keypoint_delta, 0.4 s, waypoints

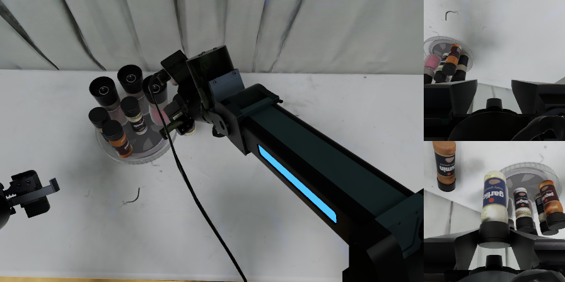R -58 548 346, -45 74 51, -75 -1 -66, 40. L -301 472 142, -19 82 53, -94 0 -34, 51. Camera 719, -1 90 44, 100 1 0

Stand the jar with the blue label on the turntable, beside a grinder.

R464509505485494491515494519 L500500500496500498504500501
